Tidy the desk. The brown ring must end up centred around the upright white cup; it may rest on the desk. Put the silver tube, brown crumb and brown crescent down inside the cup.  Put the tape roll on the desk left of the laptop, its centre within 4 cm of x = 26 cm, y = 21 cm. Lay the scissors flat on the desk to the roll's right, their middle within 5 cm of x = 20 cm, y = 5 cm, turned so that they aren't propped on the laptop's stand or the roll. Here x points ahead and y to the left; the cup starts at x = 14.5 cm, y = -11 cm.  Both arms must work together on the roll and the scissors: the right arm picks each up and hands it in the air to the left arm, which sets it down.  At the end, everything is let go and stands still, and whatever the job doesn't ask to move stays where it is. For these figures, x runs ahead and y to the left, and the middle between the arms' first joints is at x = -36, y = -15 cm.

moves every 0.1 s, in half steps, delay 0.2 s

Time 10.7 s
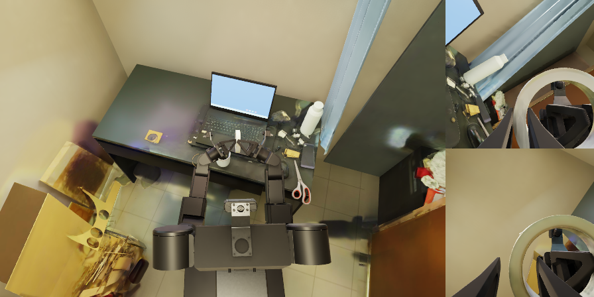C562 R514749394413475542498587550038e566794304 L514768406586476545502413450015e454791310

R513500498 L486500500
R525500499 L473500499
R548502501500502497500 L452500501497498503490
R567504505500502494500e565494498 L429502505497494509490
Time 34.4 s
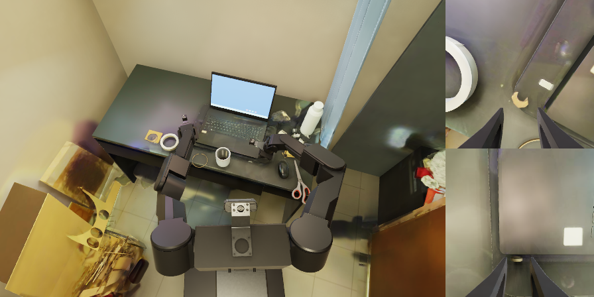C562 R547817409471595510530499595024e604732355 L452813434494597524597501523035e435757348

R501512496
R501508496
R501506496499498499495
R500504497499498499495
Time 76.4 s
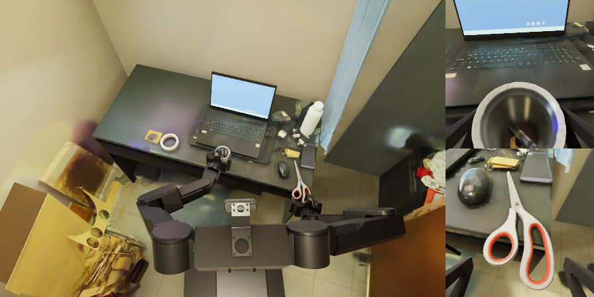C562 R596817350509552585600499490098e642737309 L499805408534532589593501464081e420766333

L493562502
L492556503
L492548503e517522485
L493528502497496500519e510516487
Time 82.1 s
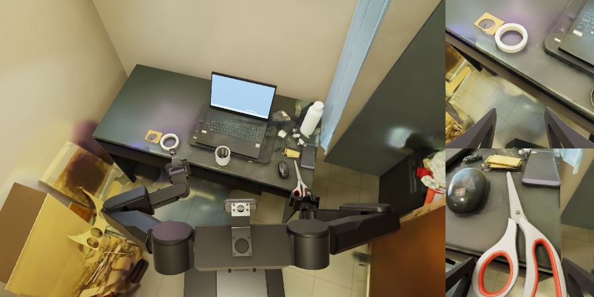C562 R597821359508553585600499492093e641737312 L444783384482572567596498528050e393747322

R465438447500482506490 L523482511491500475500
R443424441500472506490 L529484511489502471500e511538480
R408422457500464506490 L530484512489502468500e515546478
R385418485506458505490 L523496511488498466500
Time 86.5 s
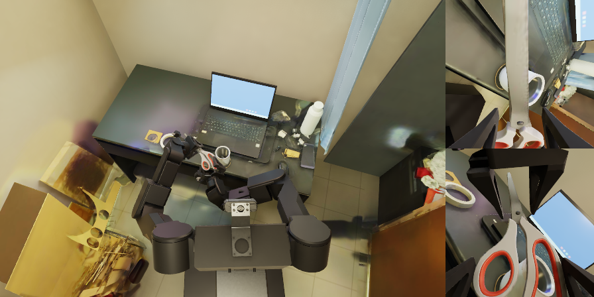C562 R479788388475512596572436527093e555758354 L470785404559573534561432541031e412767324

L500502500500502503479
L500502500500500503479
L499502501501500501479
hold
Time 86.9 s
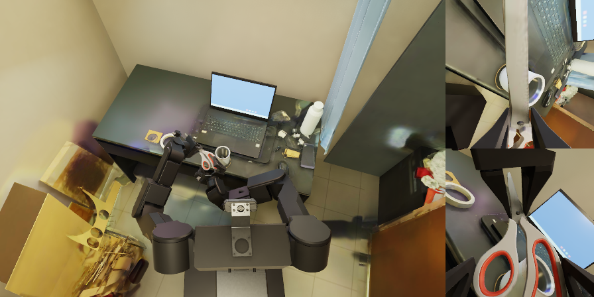C562 R479788388476512596572436526093e555758354 L470785404559574534562432541022e412767324

hold
hold
hold
R499500499500500500514
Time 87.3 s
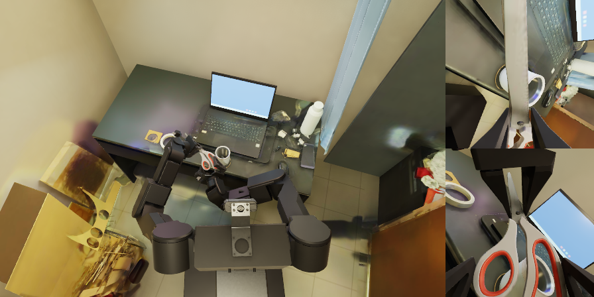C562 R479788388476512596572436526093e555758354 L470785405559574534562432540022e412767324

R500498500500500500508
R499498499500500500507
hold
hold
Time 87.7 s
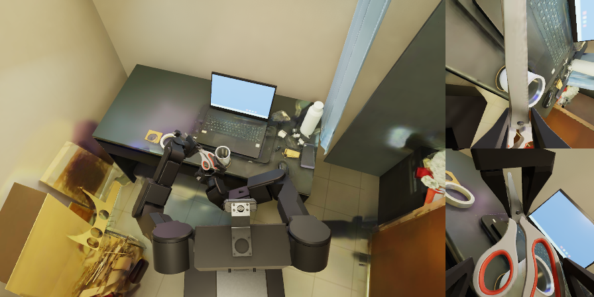C562 R479788388476512596572436526098e555758354 L470785405558574534562433540022e412767324

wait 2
R503498489
R505494477
R509496459
R512496440e536542471
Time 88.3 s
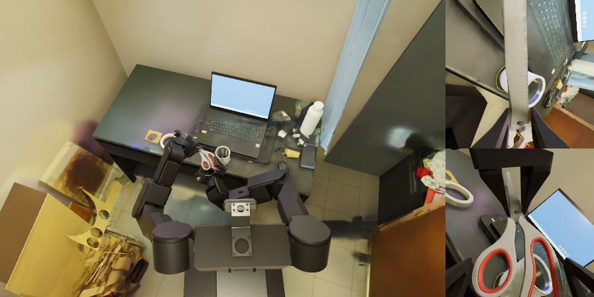C562 R480787387477512597572435525099e556760353 L470785405559574534562432540022e412767324

R529498426488498510500e559564452 L479510505490498505490
R551500419475506523500 L459522508479496510490
R569480433471508536500 L435534519467488518490
R575470447466510545500e586552435 L427534528460484520490
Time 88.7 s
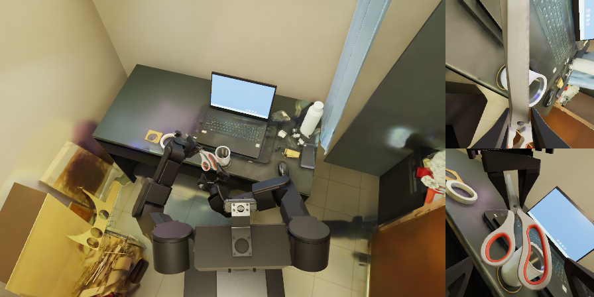C562 R486786374478515596575440527099e565767346 L468788404557577529563437545022e412764327

R585468459463510548500e597550427 L432542532457476522490
R594480459456512549500 L433550530454468523490
R587468469467510543500 L448554526458462518490
R581460478473508540500e581512447 L464556526462458517490e541462558
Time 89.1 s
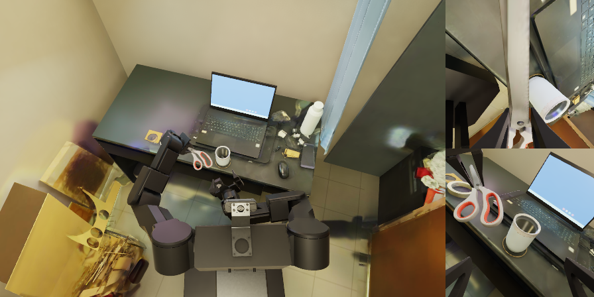C562 R503784366479534592591474531099e581775335 L455796408543590511561463570022e412755336

R566470480481506529500e570516440 L482558525466456512490e554478554
R559480476485506522500 L481556523468452511490
R525486488493500510500 L491558521475450506490
R507486498e512512473 L498560517478452506490
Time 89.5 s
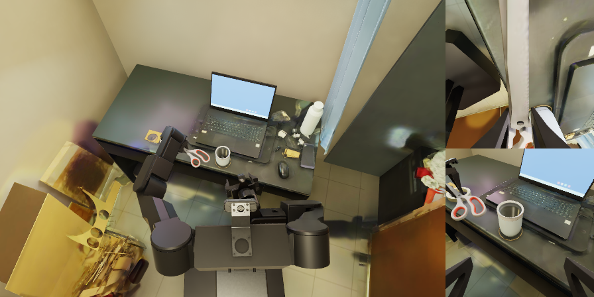C562 R516779362476543587596497528099e593777327 L449807413531595500538488592022e420750346

R499492501e503518470 L506550508484464502490
R503504494496502504500 L510542504487474499490
R497502494 L506532503496486499490
R497498497 L507526501497494497490
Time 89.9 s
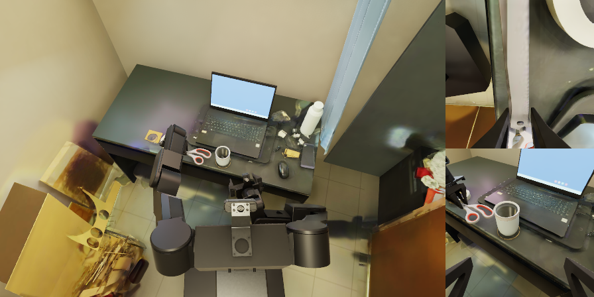C562 R518778363476542587596498527099e596778324 L448818415526596497514499599022e431751351

R496500496 L506524503
Re500510483 L506526497
Re500510483 L507512501
L509502503
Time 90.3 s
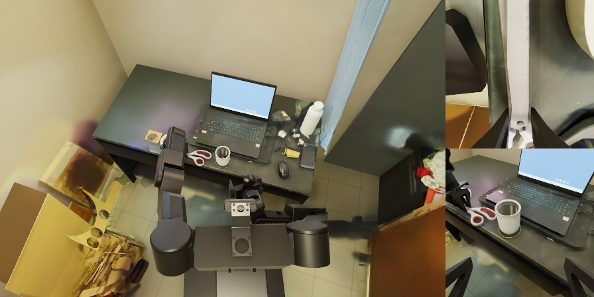C562 R518777363475542587596498528099e596778323 L447824414527596497511500599022e434751352

L510502501499500499529
L509500503501500499529
L510502501501502499526
L511500503501502499507
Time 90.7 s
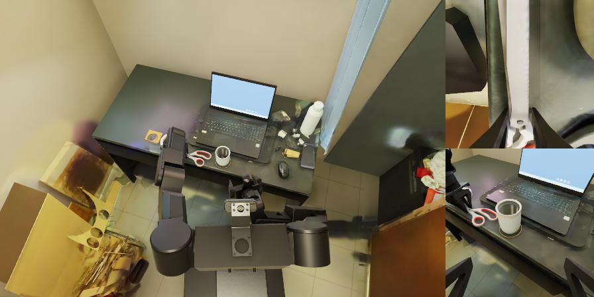C562 R518777362475542587596499528099e596779321 L447824415527596497510500599043e435751353

L509500503
L507500501
L504498501
hold
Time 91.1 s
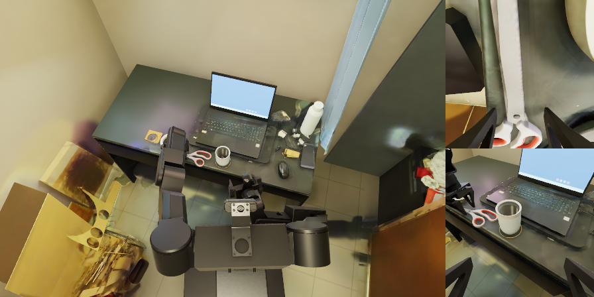C562 R518777362475542587596499528099e596779321 L448824415527596497511500599049e435750353

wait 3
L500494500
L500488500
L497482500
L491482497
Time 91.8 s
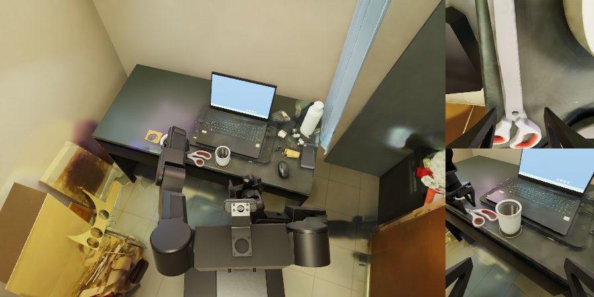C562 R518777362475542587596499528099e596779321 L450822416528596498511499599049e435751353

L486480495503508508500
L480476495508516515500
L481474491516530524500
L487474488521540528500
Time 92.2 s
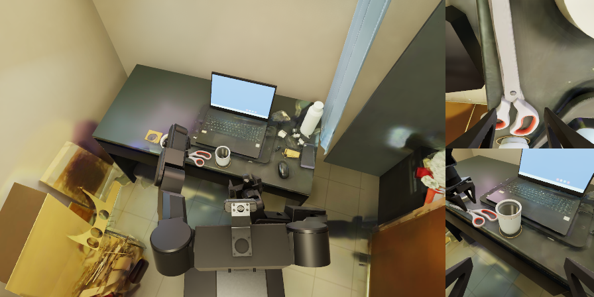C562 R518777362475542587596499528099e596779321 L450817416525597498516498599049e433752351

L487474485523546530505
L490474485522546532505
L491474483522546532506
L494478480522546532500
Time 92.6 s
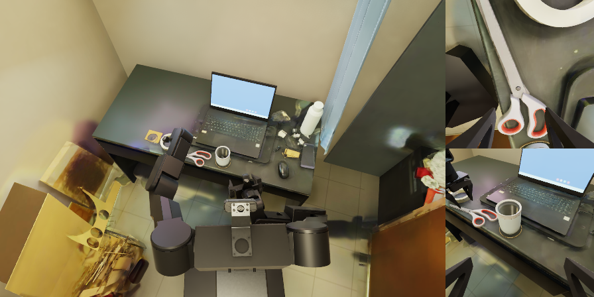C562 R518777362475542587596499528099e596779321 L448812414506599508544490589053e425754346

L492480476521546531500e457508467
L492482473521546531500e458506466
L499486469519546526500
L496484469519546529500
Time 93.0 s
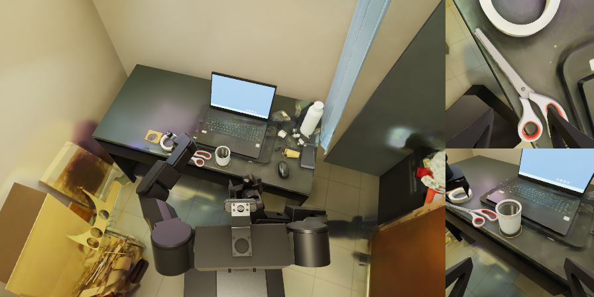C562 R518777362475542587596499528099e596779321 L447806411489596524571490570056e417754341

L491478466518540528500
L492476462515538525500
L492474459508522515500
L490474455502508504500
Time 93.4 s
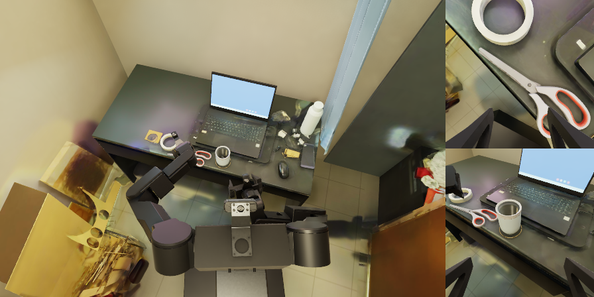C562 R518777362475542587596499528099e596779321 L446802406481589542589498546056e409752337

L495482476e484498485
L493492490e493504490
L496506493
L496508493
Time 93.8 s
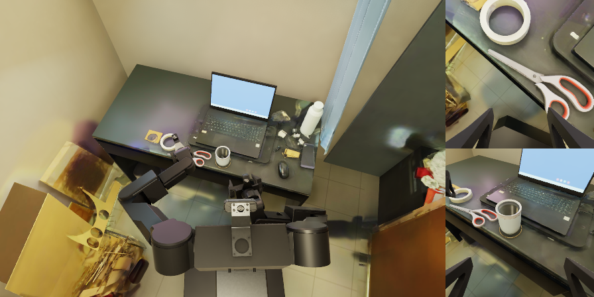C562 R518777362475542587596499528099e596779321 L445797402480587545591499542056e405750334

L496506496
L494506495
L496506496
L494506495
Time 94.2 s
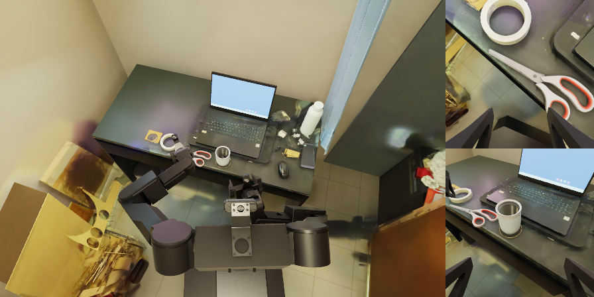C562 R518777362475542587596499528099e596779321 L445798402481588544591499542056e405750334

L494504497
L496502499
hold
hold
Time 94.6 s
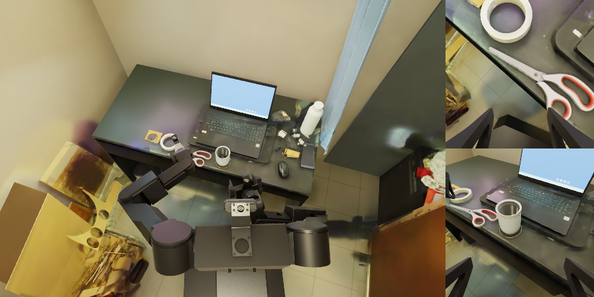C562 R518777362475542587596499528099e596779321 L445798401481588543591499542056e405750334

hold
hold
hold
hold
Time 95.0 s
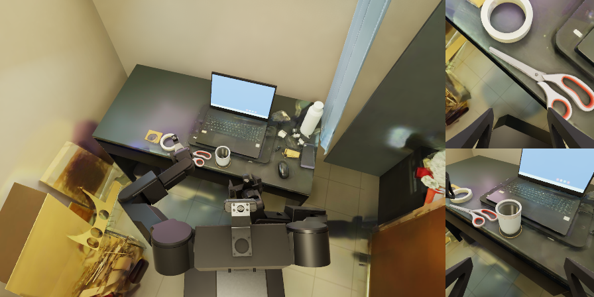C562 R518777362475542587596499528099e596779321 L445798401481588543591499542056e405750334

hold
hold
hold
hold
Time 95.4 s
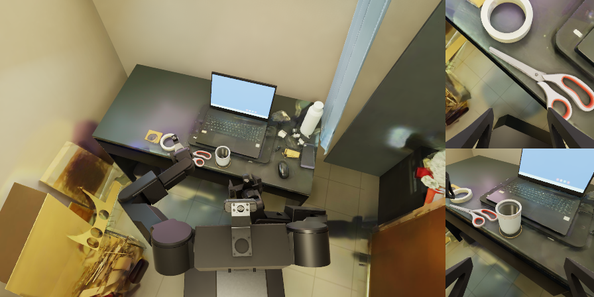C562 R518777362475542587596499528099e596779321 L445798401481588543591499542056e405750334

hold
hold
hold
hold
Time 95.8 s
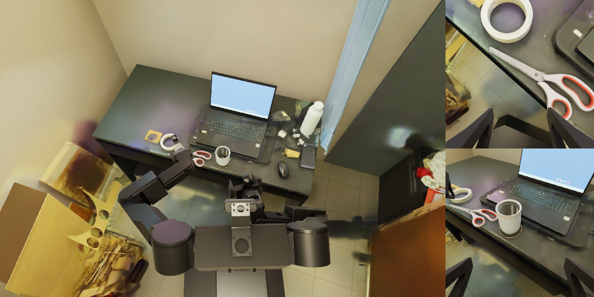C562 R518777362475542587596499528099e596779321 L445798401481588543591499542056e405750334

done
